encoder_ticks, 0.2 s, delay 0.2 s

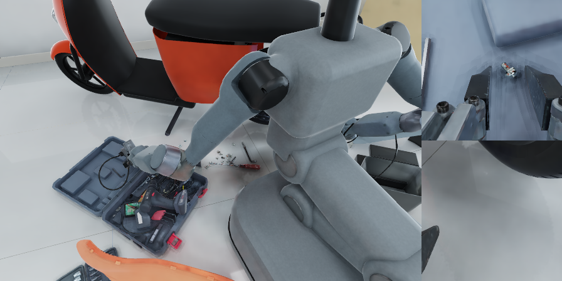R joints -105 55 30 92 24 6 -12, 290 -335 98, 76 22 -60, 28 -96 0, 101. L joints 47 -53 -5 -41 -53 12 -2, 541 557 20, 63 21 -75, 32 -95 0, 28. Camera -390 541 1033, 62 -32 -71, -46 -89 0
850,2678,2393,3096,2322,2119,1916,101,2581,1444,1994,1582,1439,2179,2025,28

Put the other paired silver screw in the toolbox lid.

850,2678,2393,3096,2322,2119,1916,101,2674,1502,1945,1360,1385,2260,1916,28
